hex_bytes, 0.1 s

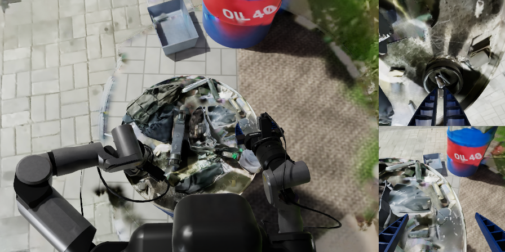R 221 1059 366, -16 59 79, 98 1 19, 102. L -193 1156 236, 0 100 0, -54 0 -84, 8. Camera 1201, -1 95 32, 100 1 0

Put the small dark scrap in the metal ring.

8008008008008008000007F57FB86C800800800FA9
